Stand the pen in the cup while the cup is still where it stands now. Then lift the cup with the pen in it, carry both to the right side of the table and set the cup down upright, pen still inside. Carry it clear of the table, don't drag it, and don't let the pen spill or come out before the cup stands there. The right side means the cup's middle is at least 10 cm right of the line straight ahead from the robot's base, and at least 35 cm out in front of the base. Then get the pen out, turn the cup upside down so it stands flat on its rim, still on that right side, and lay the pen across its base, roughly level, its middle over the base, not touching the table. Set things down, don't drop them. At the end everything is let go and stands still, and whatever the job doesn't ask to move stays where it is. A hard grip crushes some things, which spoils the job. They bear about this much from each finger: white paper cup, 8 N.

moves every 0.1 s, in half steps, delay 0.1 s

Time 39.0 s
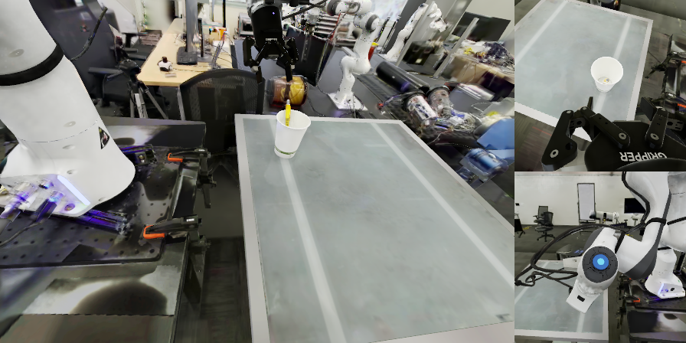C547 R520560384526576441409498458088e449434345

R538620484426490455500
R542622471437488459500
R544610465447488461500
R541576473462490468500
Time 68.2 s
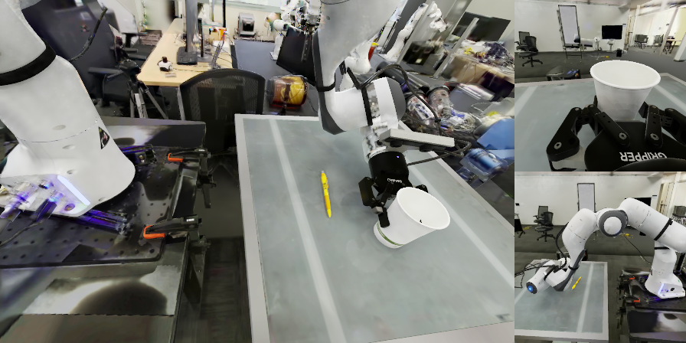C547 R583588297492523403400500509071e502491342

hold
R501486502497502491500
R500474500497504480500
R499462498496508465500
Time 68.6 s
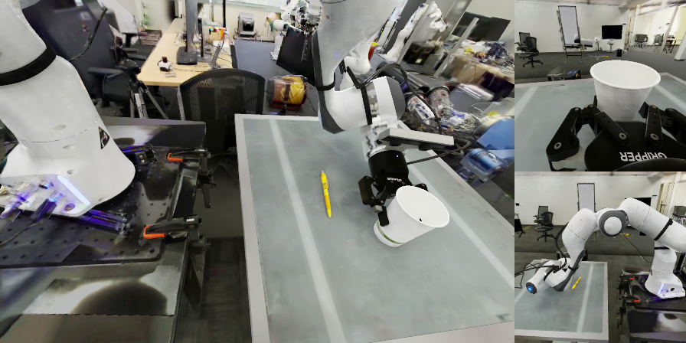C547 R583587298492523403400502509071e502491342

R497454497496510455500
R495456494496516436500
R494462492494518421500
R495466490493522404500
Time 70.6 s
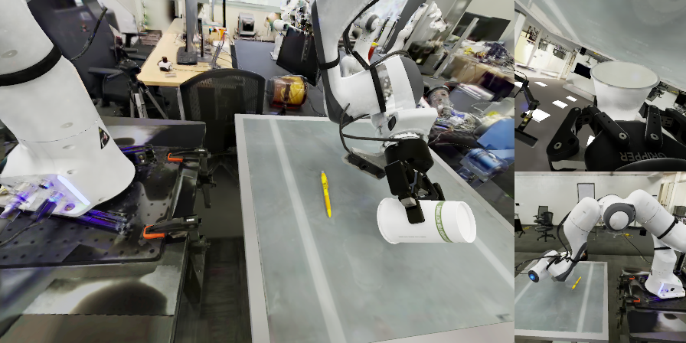C547 R581574290492524403594535500071e496480348

R507516498492512441500
R506518500493508458500
R506518502494506471500
R508516502496502484500
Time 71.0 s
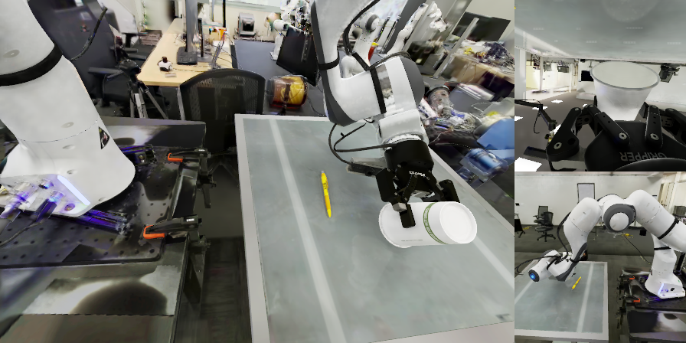C547 R580574289491524403600505492071e496480349

R509514505495500494500
R509514505
R507514504
R508514502
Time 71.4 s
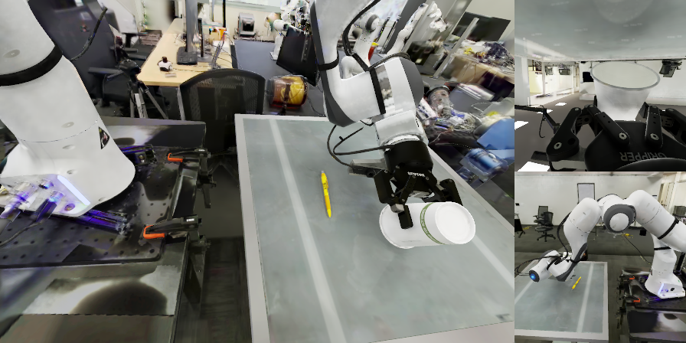C547 R580574289492524403600499491071e496480349

R510512503
R510508503
R510502501
R508498500
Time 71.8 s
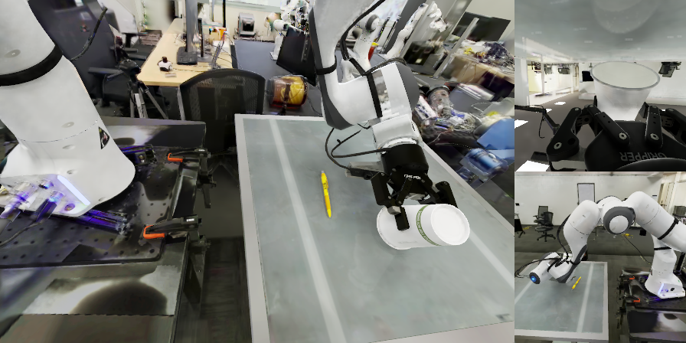C547 R581577290492523403600500492071e497482350

R504494499
R500492500
R498492499
R496494499
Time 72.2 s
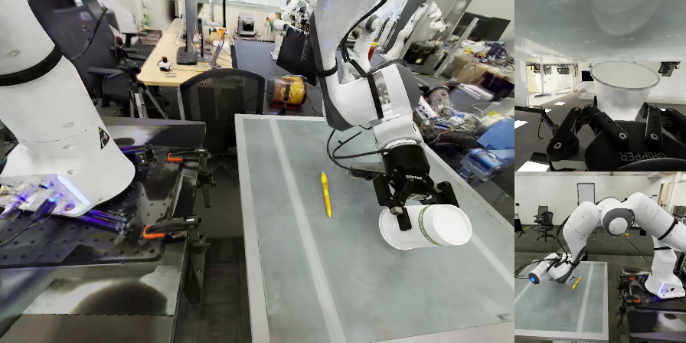C547 R582577290493523403600499492071e497483350

R496496499
R496496499
hold
hold
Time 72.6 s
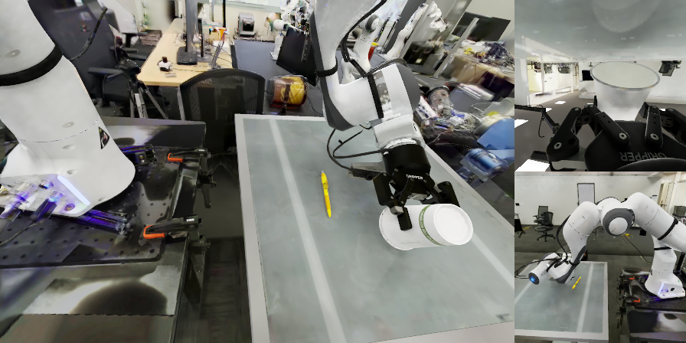C547 R581576289492522403600500492071e497483350

hold
hold
R500514500
R500528500
R499538504502500499500
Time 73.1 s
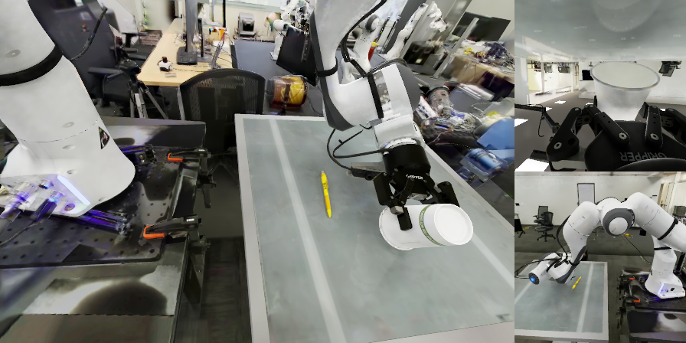C547 R581576289492522403600500492071e497483350

R502544509504500499500
R504542516507500498500
R506540521509500497500
R507536525510500495500
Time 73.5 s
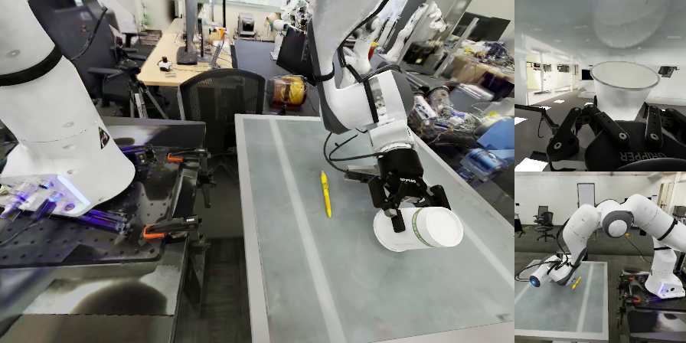C547 R581580290492522403600502492071e498485350

R507534527512502495500
R507534527514502494500
R507534527514502494500
R505534526514502494500
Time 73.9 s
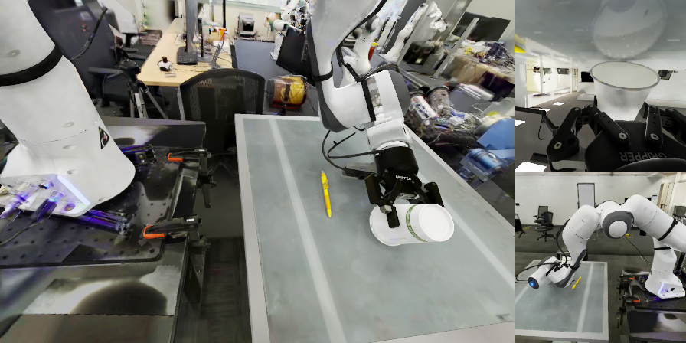C547 R581582294493524403600502493071e498486351

R505536524516502494500
R505534520514502496500
R505532512512502495500
R504528507509502497500
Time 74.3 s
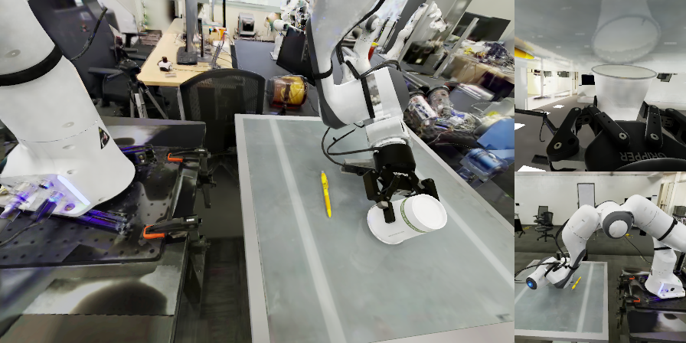C547 R581583297492527404600501493071e498486351

R505528504509502497500
R503528503509500497500
R503528503509500497500
R504526501507500496516
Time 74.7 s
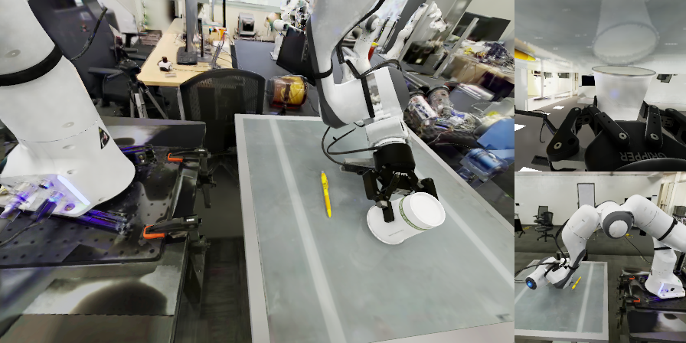C547 R582584298493528404600501493071e498486351

R500520500505502497516
R501512498503502497513
hold
R504486522
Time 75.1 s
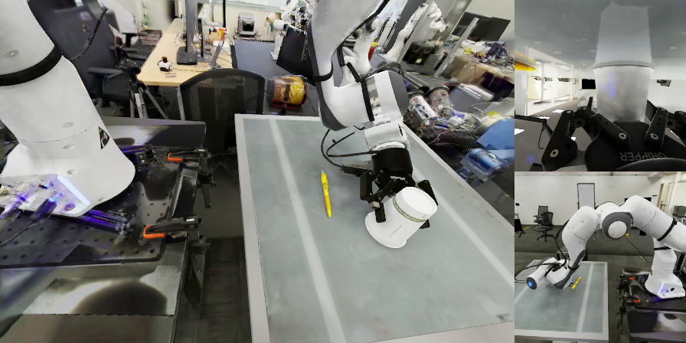C547 R582587297492531405600501492088e498487350

R504474543
R505458574
R500442598
R484432604510500501500
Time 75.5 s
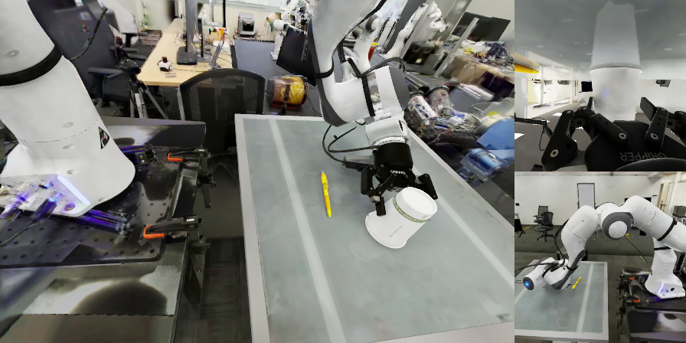C547 R584586303493534406600499492088e498487351

R471430600527500502500
R446432570551500503500
R428434539570500502500
R409440517585498502500
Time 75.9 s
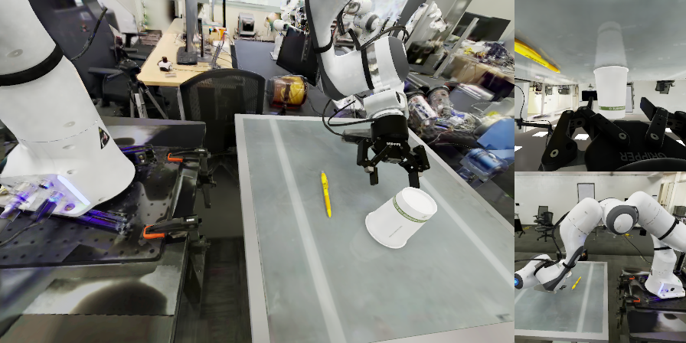C547 R584581319494547412600497492088e494479352

R394446504592498500500
R379460502594496499460
R369476507592494498460
R362494509588492497460
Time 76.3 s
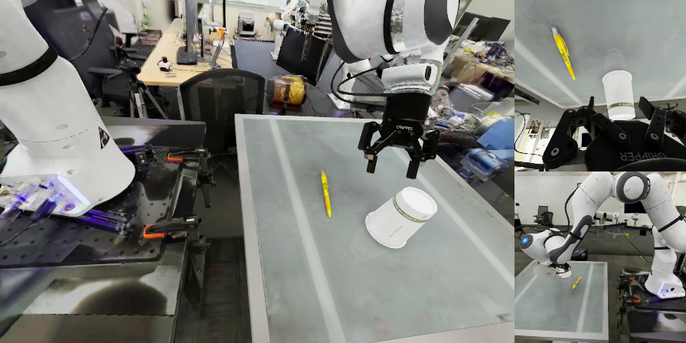C547 R577576321495582443599498489080e484456338

R364506510585492496467
R374512509572492496476
R388512507559492497486
R410506507542492498495
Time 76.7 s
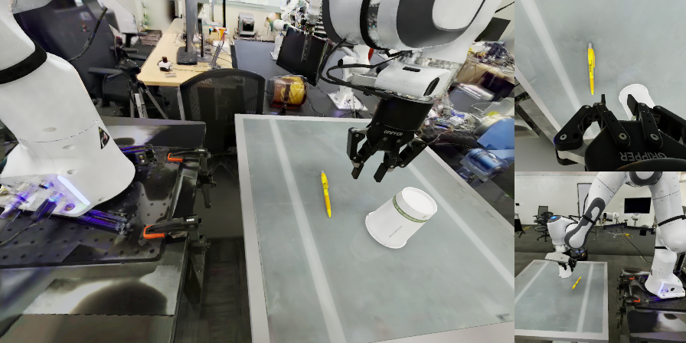C547 R565578322498599483599500489044e472443325

R426504510530492498500
R445498511517492499500
R457496512508492500500
R464496510504494501500
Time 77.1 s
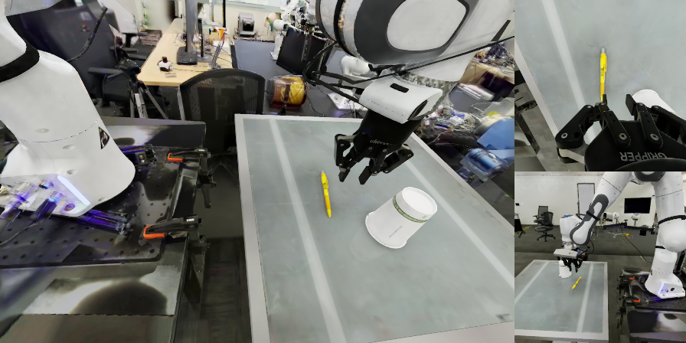C547 R558579322500600499599500489041e467440321

R466496509502494501500
R467496505500494500500
R468496503499494502500
R470494502
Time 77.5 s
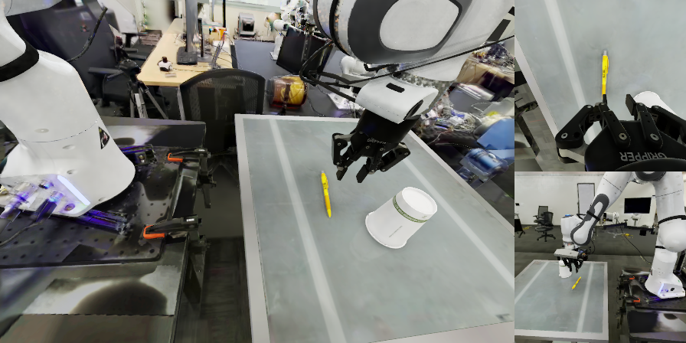C547 R557579323500600500600500490041e466439321

R481494501
R489496501
hold
hold
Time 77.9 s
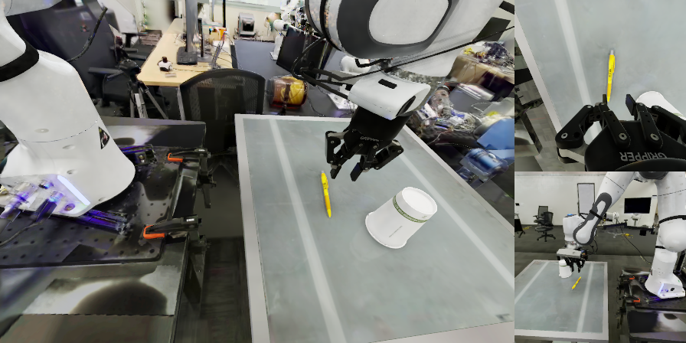C547 R554578323500600500600500492041e464438321

R504504501
R504504501
R504504501
R504504501
R504504501
R504504501
R504504501
R504504501
R504504499
R504504499
R504502499
R506502500
R504500499
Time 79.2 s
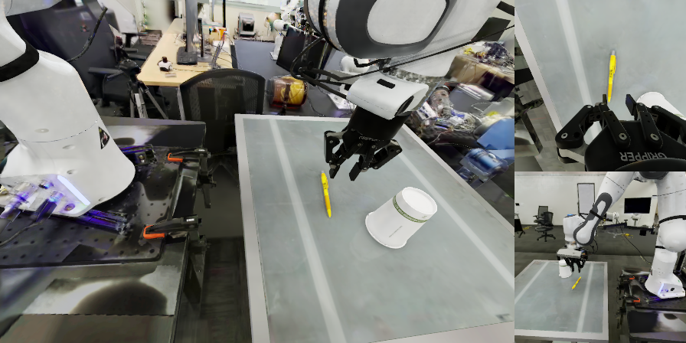C547 R553579323500600500600500492041e464438321

hold
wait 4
R497518503
R495536509500504500500
R494566515500506500500
